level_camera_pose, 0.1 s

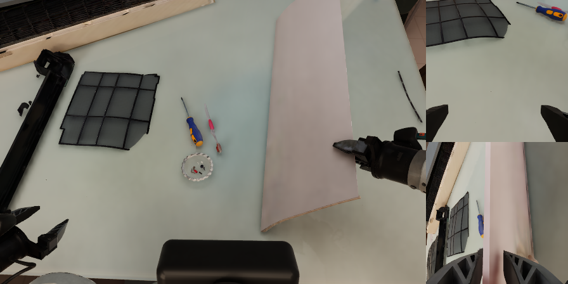R 289 638 379, -63 50 60, 56 82 -10, 15. L -379 748 259, 35 57 74, 91 -3 -41, 80. Camera 852, 0 85 53, 100 -1 0
R572659345437550560556582490015 L405687315535557574591497459080

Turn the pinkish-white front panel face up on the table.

R581667343434545560549586491000
